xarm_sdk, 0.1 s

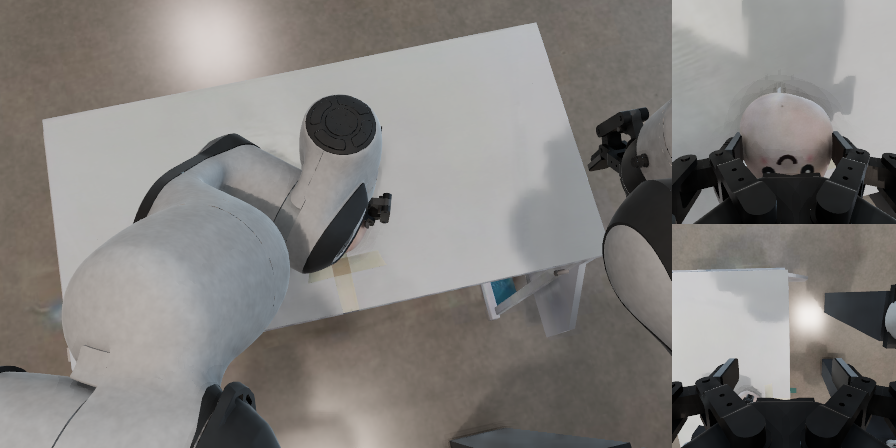R 334 -252 321, 2 2 -100, -100 2 -2, 85. L 457 8 50, -1 1 -100, -32 -95 -1, 74. Camera 201 65 1002, 25 -5 -97, -22 -98 0
right.set_servo_cartesian([333.7, -251.9, 320.6, -179.0, 0.9, -91.1])
right.set_gripper_position(850)
left.set_servo_cartesian([456.8, 7.6, 49.7, -179.6, 0.7, -18.8])
left.set_gripper_position(744)

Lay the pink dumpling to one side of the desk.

left.set_servo_cartesian([456.1, 17.3, 75.6, -179.5, 0.7, -27.1])
left.set_gripper_position(341)
